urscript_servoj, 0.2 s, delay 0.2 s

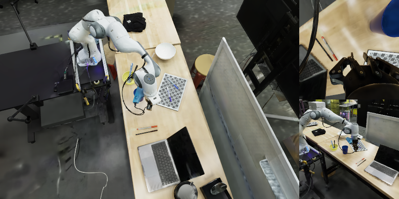R joints -48 45 -21 -79 18 124 -42, 668 334 65, 5 1 -100, -86 51 -4, 44. Camera 1258 150 1371, -44 13 -89, 28 96 0
servoj([-0.8320, 0.7779, -0.3709, -1.3769, 0.3109, 2.1587, -0.7408])
rq_move(129)

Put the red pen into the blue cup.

servoj([-0.9738, 0.8659, -0.3244, -1.2321, 0.3130, 2.1327, -0.9783])
rq_move(126)
